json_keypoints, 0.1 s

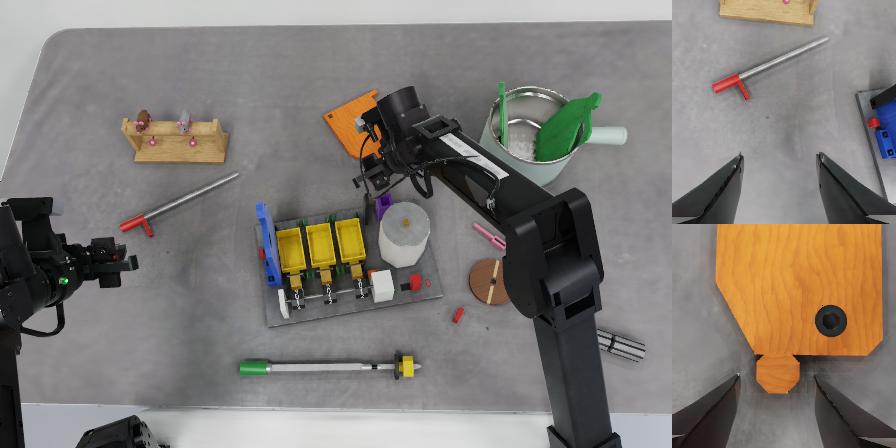R 496 -55 20, 36 21 -91, 52 -85 1, 41. L 251 332 214, 59 -10 -80, 1 -99 13, 40. Camera -1 2 866, 41 4 -91, 2 -100 -3
{"right": {"points": [452.4, -80.1, 129.3, 479.9, -28.9, 20.0, 511.7, -80.9, 20.6]}, "left": {"points": [180.5, 343.7, 310.3, 251.6, 302.6, 217.8, 250.8, 361.8, 210.1]}}

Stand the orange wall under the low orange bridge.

{"right": {"points": [454.1, -78.3, 125.4, 483.0, -27.2, 16.6, 514.3, -78.1, 17.4]}, "left": {"points": [180.7, 343.6, 310.1, 251.6, 302.3, 217.6, 250.7, 361.8, 209.8]}}
